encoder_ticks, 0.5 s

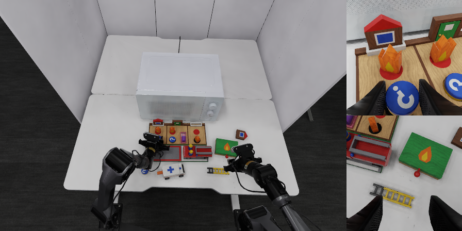R joints 17 51 -36 -3 46 3, 223 -246 192, 51 14 -85, 27 -96 0, 51. L joints -37 117 -38 -27 -43 7, 390 118 52, 83 -20 -52, -22 -98 3, 35. Camera -93 47 1073, 52 -1 -85, 2 -100 2
2238,2625,1638,2017,2566,2079,51,1629,3378,1617,1743,1554,2131,35

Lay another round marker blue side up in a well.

2238,2625,1638,2017,2567,2079,52,1635,3406,1619,1761,1532,2138,24
